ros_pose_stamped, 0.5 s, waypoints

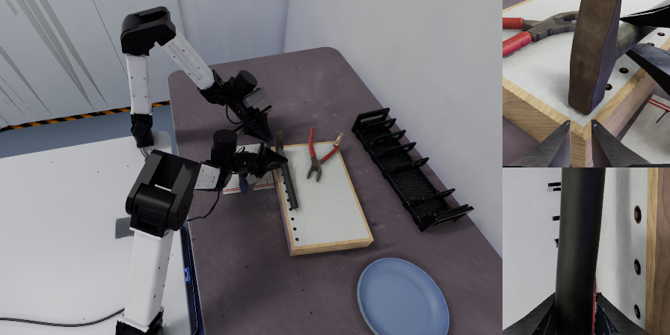R 404 51 84, 98 -11 -17, -15 14 -98, 21. L 390 154 72, 48 -80 -37, -85 -52 2, 12. Camera 209 -374 719, 13 55 -82, 97 -23 0
right_pose: {position: {x: 0.4045, y: 0.0507, z: 0.0843}, orientation: {x: -0.473, y: 0.600, z: -0.452, w: 0.460}}
right_gripper: {position: 0.0207}
left_pose: {position: {x: 0.3896, y: 0.1543, z: 0.0724}, orientation: {x: 0.724, y: -0.402, z: 0.485, w: 0.281}}
left_gripper: {position: 0.0120}

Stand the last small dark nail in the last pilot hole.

right_pose: {position: {x: 0.4058, y: 0.0519, z: 0.1006}, orientation: {x: -0.500, y: 0.591, z: -0.457, w: 0.438}}
right_gripper: {position: 0.0000}
left_pose: {position: {x: 0.3897, y: 0.1543, z: 0.0724}, orientation: {x: 0.724, y: -0.402, z: 0.485, w: 0.281}}
